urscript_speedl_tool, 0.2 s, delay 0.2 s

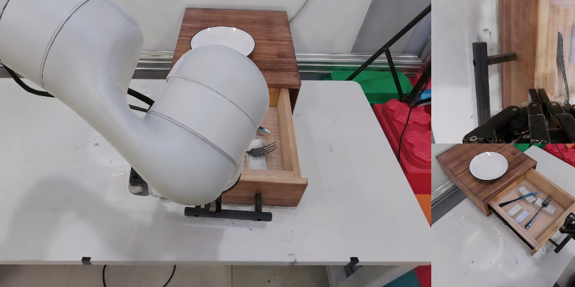R 6 482 313, 3 88 47, 4 -47 88, 6. Camera 622, 1 77 64, 100 -1 0

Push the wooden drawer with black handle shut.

speedl(in_tool([-0.004, -0.022, 0.040, -0.01, 0.00, 0.02]), a=5)
rq_move(255)
